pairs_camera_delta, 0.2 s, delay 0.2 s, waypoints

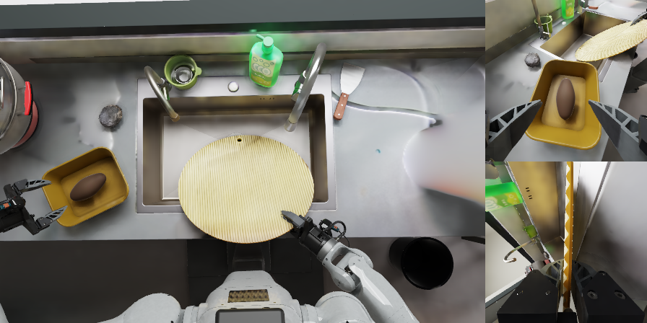R 127 169 1084, -68 -54 49, 2 66 75, 6. L -532 99 983, 54 -30 79, 57 82 -7, 78. Camera 1316, -1 -8 -100

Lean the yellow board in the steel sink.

R: position x=+1 y=+0 z=+0 rotation rx=-0.1 ry=+0.6 rz=+0.1 grip=-6 | L: position x=+0 y=+0 z=+0 rotation rx=+0.2 ry=-0.2 rz=+0.1 grip=+1
